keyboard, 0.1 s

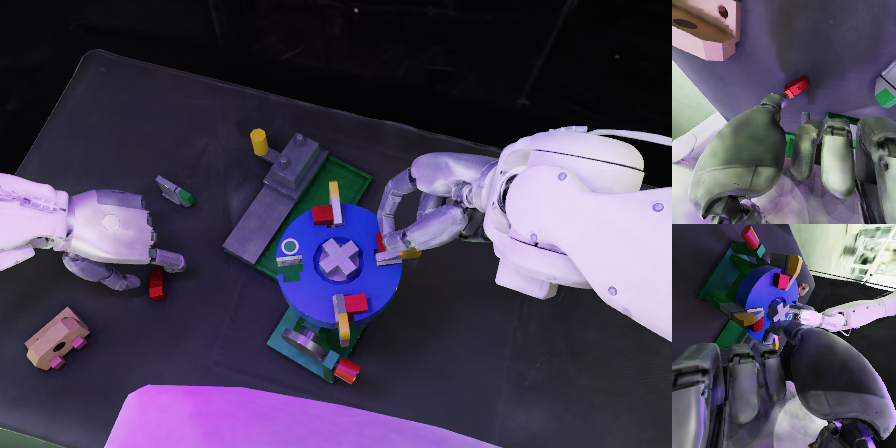R 48 551 223, -58 76 -28, -21 -47 -86, 0, tips -37 -91 190, -35 -94 191, -21 -75 99, -2 -79 92, 15 -87 82. L -253 736 246, 1 100 1, 90 -1 44, 35, tips -48 75 198, -46 119 199, -20 75 102, 0 77 96, 19 83 84. Camera 796, 0 92 40, 100 0 0

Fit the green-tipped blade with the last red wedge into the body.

L> f2 s2 z2
